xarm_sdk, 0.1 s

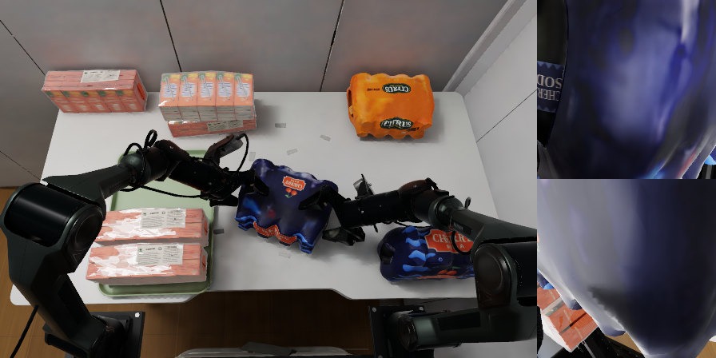R 230 -130 111, 6 75 -66, -44 -57 -69, 100. L 290 20 108, -7 -72 -69, -2 -69 72, 100. Camera 2 -2 862, 40 -3 -92, -1 -100 2
right.set_servo_cartesian([230.3, -129.6, 110.8, -133.4, 17.4, -20.2])
right.set_gripper_position(850)
left.set_servo_cartesian([290.1, 20.4, 107.9, 133.7, 1.7, -3.8])
left.set_gripper_position(850)

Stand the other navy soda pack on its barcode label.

right.set_servo_cartesian([259.2, -116.1, 164.0, -127.1, 17.0, -17.8])
right.set_gripper_position(849)
left.set_servo_cartesian([288.5, -17.4, 161.0, 130.6, 3.7, -6.7])
